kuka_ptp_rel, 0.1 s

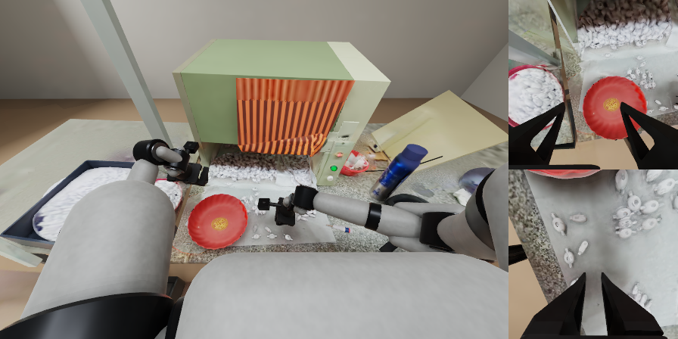R joints -24 35 -63 -107 -9 58 -38, 395 -44 55, 4 21 -98, 98 -18 0, 24. L joints 3 37 12 -128 60 89 19, 481 280 217, 42 -7 -90, -17 -99 0, 89. Torso joints 704. Base. Camera 64 58 699, 70 0 -72, 0 -100 0

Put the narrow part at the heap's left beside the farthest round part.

R: PTP_REL {A1 -0.57, A2 0.01, A3 1.63, A4 1.66, A5 0.18, A6 -0.95, A7 -0.87}
R: GRIP(23.7)
L: GRIP(89.7)
